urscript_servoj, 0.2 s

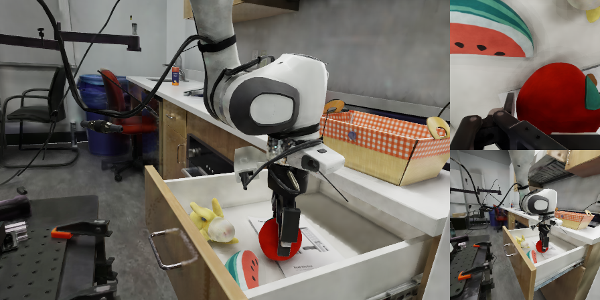R joints -7 32 2 -128 -2 161 21, 530 -34 -124, 0 0 -100, 40 92 0, 88. Camera 227 -467 207, 36 89 -28, 93 -36 6
servoj([-0.1135, 0.5576, 0.0426, -2.2414, -0.0432, 2.8093, 0.3731])
rq_move(0)

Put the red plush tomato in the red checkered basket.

servoj([-0.1032, 0.5793, 0.0340, -2.2332, -0.0498, 2.8235, 0.3818])
